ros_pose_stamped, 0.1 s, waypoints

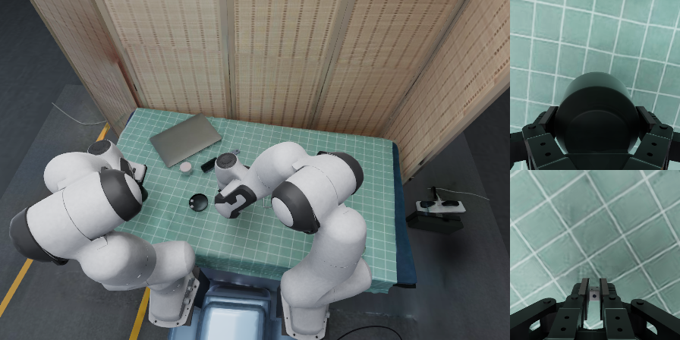R 341 72 50, 0 0 -100, -65 -76 0, 10. L 320 462 108, 0 0 -100, -100 -1 0, 67. Camera -137 -45 1171, 49 2 -87, 8 -100 2
right_pose: {position: {x: 0.3411, y: 0.0717, z: 0.0497}, orientation: {x: 0.937, y: -0.349, z: -0.002, w: 0.001}}
right_gripper: {position: 0.0096}
left_pose: {position: {x: 0.3197, y: 0.4625, z: 0.1085}, orientation: {x: -0.711, y: 0.703, z: -0.001, w: 0.001}}
left_gripper: {position: 0.0672}

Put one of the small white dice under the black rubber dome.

right_pose: {position: {x: 0.3409, y: 0.0709, z: 0.0339}, orientation: {x: 0.939, y: -0.344, z: 0.001, w: 0.004}}
right_gripper: {position: 0.0000}
left_pose: {position: {x: 0.3190, y: 0.4616, z: 0.1090}, orientation: {x: -0.711, y: 0.704, z: 0.000, w: 0.002}}
left_gripper: {position: 0.0277}
